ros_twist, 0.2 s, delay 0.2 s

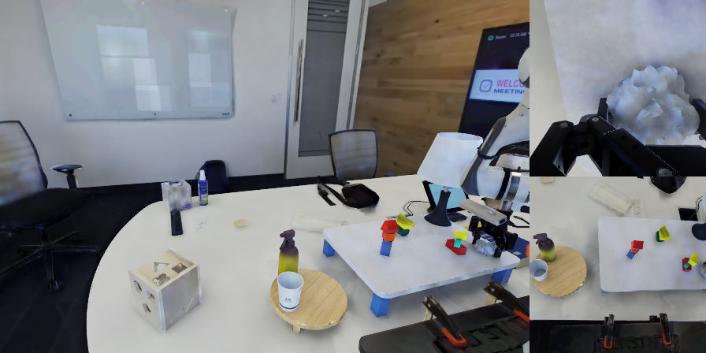R 411 -392 108, -2 1 -100, 100 -9 -2, 77. Camera -146 612 662, 90 -28 -34, -29 -96 3

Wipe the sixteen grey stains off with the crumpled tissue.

twist: {linear: {x: -0.020, y: -0.095, z: -0.005}, angular: {x: 0.00, y: 0.01, z: 0.07}}
gripper: {position: 0.037}
